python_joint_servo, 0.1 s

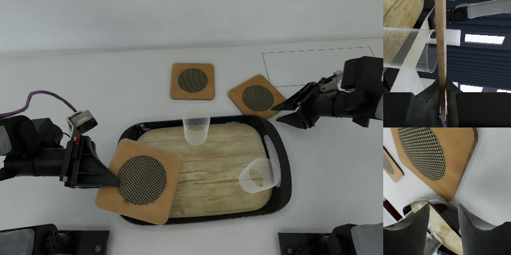R joints -9 101 51 -15 -33 44, 353 -250 48, 44 48 -76, -55 -53 -65, 38. L joints 8 87 36 -69 79 32, 139 165 150, 4 -99 -17, -3 -17 99, 6. Camera 72 1 576, 40 1 -92, 1 -100 -1
right.servo_j([-0.153, 1.766, 0.898, -0.260, -0.572, 0.768])
right.gripper.move(0.038)
left.servo_j([0.132, 1.511, 0.627, -1.204, 1.377, 0.560])
left.gripper.move(0.006)

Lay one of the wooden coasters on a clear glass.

right.servo_j([-0.165, 1.712, 0.904, -0.261, -0.552, 0.750])
left.servo_j([0.130, 1.495, 0.594, -1.202, 1.396, 0.547])
left.gripper.move(0.000)
